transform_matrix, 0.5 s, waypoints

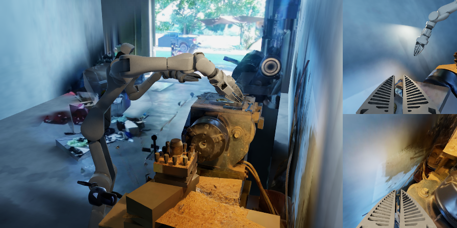R 683 -342 436, 65 39 -66, -70 -4 -71, 9. L 461 95 444, 72 -70 4, -62 -66 -41, 20. Base. Camera 453 -1864 905, -8 94 -34, 100 9 0
right matrix: 0.300 -0.700 0.648 0.683 -0.921 -0.035 0.388 -0.342 -0.249 -0.713 -0.656 0.436; gripper: 0.009
left matrix: -0.311 -0.625 0.716 0.461 -0.273 -0.663 -0.697 0.095 0.910 -0.412 0.035 0.444; gripper: 0.020
base: 0.000 0.000 0.000

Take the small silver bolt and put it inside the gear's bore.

right matrix: 0.300 -0.701 0.647 0.683 -0.921 -0.036 0.389 -0.342 -0.250 -0.712 -0.656 0.436; gripper: 0.003
left matrix: -0.317 -0.711 0.627 0.536 -0.060 -0.645 -0.762 0.047 0.946 -0.279 0.162 0.469
